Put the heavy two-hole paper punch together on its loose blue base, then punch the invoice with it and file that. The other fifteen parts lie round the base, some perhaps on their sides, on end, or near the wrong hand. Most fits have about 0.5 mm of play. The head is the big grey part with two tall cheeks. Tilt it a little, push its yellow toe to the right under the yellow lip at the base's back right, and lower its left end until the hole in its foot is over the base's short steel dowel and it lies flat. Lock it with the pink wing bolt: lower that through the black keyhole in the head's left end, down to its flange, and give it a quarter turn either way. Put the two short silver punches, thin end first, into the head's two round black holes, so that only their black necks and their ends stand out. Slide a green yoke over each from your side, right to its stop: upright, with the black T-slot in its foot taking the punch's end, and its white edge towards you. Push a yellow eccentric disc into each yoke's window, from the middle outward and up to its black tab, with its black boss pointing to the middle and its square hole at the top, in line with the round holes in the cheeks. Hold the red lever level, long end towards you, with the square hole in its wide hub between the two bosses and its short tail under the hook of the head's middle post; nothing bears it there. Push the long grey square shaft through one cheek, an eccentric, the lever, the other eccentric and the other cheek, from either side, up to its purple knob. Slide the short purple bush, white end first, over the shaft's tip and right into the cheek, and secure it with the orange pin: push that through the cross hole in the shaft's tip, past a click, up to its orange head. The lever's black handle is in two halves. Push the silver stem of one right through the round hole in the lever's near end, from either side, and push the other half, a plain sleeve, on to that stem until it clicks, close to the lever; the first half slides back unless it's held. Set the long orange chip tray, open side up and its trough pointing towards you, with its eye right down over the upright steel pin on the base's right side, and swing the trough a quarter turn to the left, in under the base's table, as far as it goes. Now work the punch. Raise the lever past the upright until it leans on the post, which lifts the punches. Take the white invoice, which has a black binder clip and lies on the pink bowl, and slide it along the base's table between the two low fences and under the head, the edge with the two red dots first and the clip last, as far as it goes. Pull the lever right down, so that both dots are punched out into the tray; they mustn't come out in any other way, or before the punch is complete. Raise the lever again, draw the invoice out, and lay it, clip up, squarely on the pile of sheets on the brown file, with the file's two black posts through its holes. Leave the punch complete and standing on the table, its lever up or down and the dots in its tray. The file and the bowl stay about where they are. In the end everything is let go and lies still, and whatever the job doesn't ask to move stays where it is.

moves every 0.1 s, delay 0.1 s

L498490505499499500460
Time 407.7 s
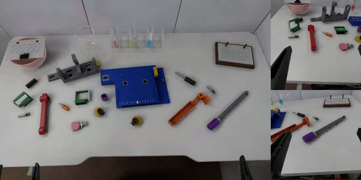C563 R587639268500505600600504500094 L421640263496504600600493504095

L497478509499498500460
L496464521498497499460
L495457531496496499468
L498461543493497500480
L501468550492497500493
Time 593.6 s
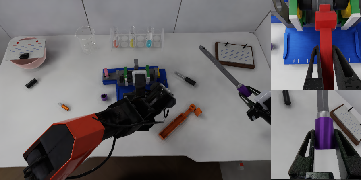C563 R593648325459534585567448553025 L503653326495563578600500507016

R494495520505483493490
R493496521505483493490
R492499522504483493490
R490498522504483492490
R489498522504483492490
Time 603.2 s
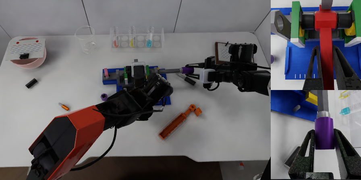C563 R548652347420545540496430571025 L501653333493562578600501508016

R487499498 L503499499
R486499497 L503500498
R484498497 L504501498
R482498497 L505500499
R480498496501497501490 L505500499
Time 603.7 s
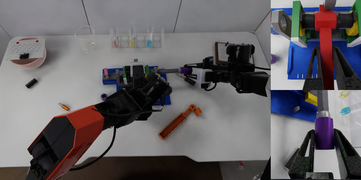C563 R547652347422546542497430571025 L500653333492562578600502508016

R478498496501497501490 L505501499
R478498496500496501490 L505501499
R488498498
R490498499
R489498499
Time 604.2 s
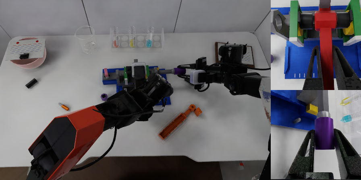C563 R540652346420546540496430571025 L502653333494562578600501507016

R489498499
R489498499
R488499498
R486499498
R484499497 L502500499
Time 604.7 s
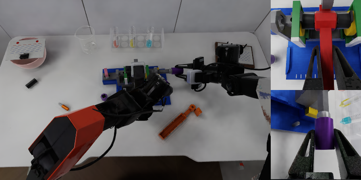C563 R538652347421546541496430571025 L501653334492561579600502508016

R483499497 L503500498
R481499496500498501490 L504500498
R479499496 L504500498
R500500500500500500490 L500500500500500500490
R500500500
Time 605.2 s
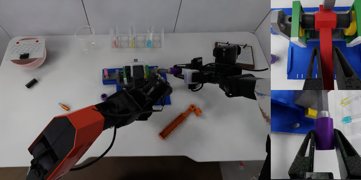C563 R537652347422547543497430571025 L501653333492562578600502509016

hold
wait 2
R500499500 L501501500
R502499500 L502501499
R504499500501500500490 L504501498499501500490
R506498499502500499490 L505501498
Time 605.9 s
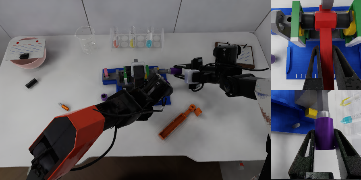C563 R538652346422547542497430572025 L502653333493562578600502508016

R506497499 L504500498499500499490
R505497499502500499490 L503500498
R504498500 L501500499
R503498500
R502499500
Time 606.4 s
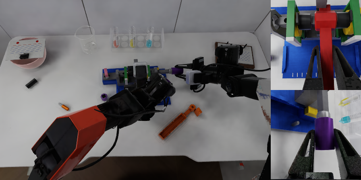C563 R538652346422546542496429570025 L503653333494562578600501507016

R502499499
R502499500
R502498500
R502499500
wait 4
R498500501 L498500500
R496500501 L498499500501499500490
R494500502 L498498501
R493500502 L498499500
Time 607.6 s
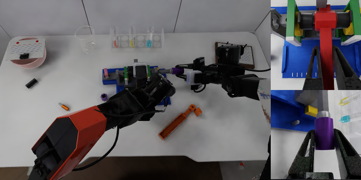C563 R539652346423547543496428570025 L503653333493562578600501508016

R492501502 L498499500
R491501501499500500490 L498499501500501501490
R490501501 L498499501
R490501501 L498499501500502500490
R489501501
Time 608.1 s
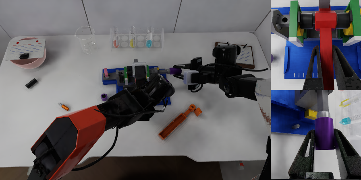C563 R536652346423547543496429570025 L502653333493562578600501508016

R488501501
R487501500 L502499499
R486501500 L503499499
R484500500 L504499499
R483499500 L504499498
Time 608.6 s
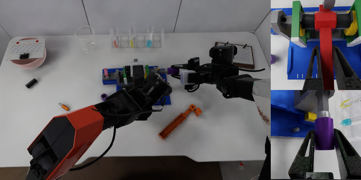C563 R534652346424548543496430571025 L501653333492562578600502508016

R484499500 L504500498
R484499500 L504500498
R485499500 L502500499
R487499501
R487499501
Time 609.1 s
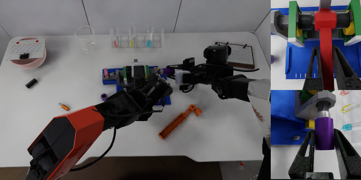C563 R530652346423548543496430571025 L502653333494562578600502506016

R487499501
R486499500
R486499501
R487499501
R488499501
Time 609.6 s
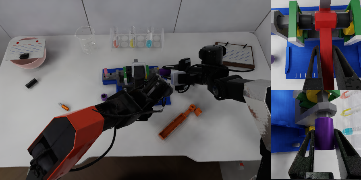C563 R526652345423548543496430571025 L502653333494562578600502507016

R489499501
R490499501
R492500501
R493499501
R493499501
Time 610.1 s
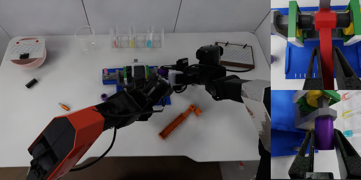C563 R525652345423548543496430571025 L502653333494562578600501506016

R493499501
R493499501
R493499501
R493499501
R493499501
R493500500 L500500500500500500514
R493499501 L500500500500500500510
R493500500 L499500500500500500507
R494500499 L497500502
R494500499 L498499502
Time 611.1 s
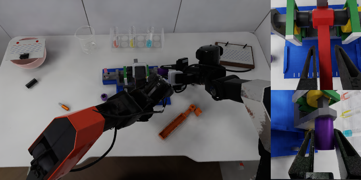C563 R525652346423548543496429571025 L503653333495562578600501506026

R493500499 L498500502
R493500499
R494500500
R494500500
R493500499
R496500500 L499497496
R499500500 L500494492
R498500500 L501489486
R497500501501498500490 L502484481
R498500501 L492480482502504499516
R498500500 L481479486503508498516
R498500500 L469485492504510497509
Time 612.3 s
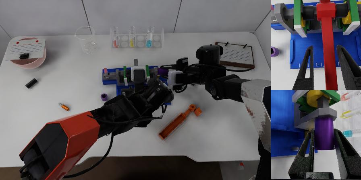C563 R525652346423548542495429571025 L500650326498562578600504500041

R498500500 L461490497506509496500
R498500500 L458496499505506497500
R498500500 L461501499505506497500
R498500500 L462506500505507497500
R498500500 L462511499504507498500
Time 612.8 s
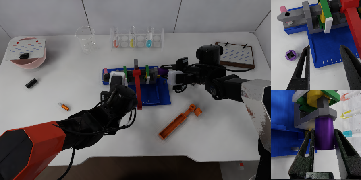C563 R525652346423547542495429571025 L485651324514556582598500482041

R498499500 L465515500503505499500
R498499500 L471516501503504499500
R498500500 L476517500502503499500
R498500500 L481516500501502500500
R498500500 L485514500
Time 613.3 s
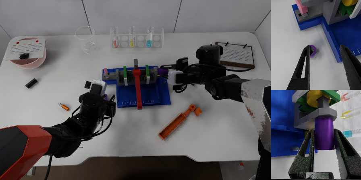C563 R525652346423547542495429571025 L473658324523551583596500473041

R498500500 L489513501500501500500
R498500500 L492512500
R498500500 L493511500500501500500
R498500500 L494510500
R498500500 L494510500
